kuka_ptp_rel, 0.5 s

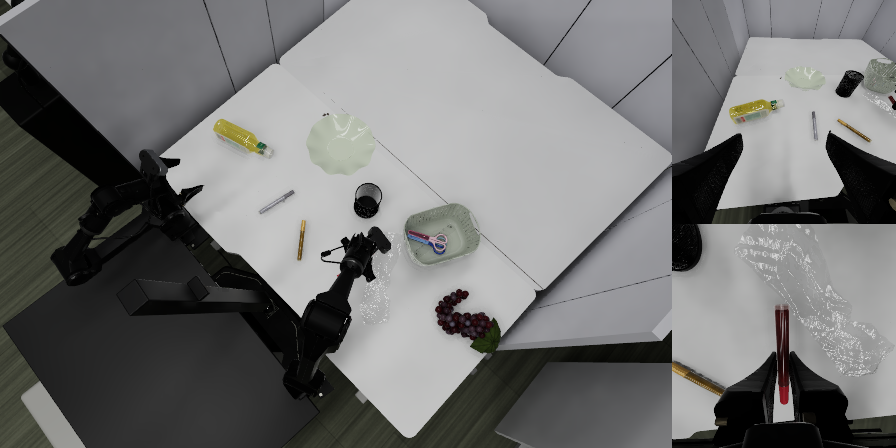R joints 26 112 -68 1 51 29, 322 -159 75, 4 2 -100, -10 -99 -2, 14. L joints -3 -2 -27 1 64 -2, 100 308 250, 85 -2 -53, 0 -100 3, 100. Camera 77 -315 1392, 20 21 -96, 75 -66 1

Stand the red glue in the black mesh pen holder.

R: PTP_REL {A1 1.51, A2 -9.13, A3 6.39, A4 -0.57, A5 -28.07, A6 -10.68}
R: GRIP(0.0)
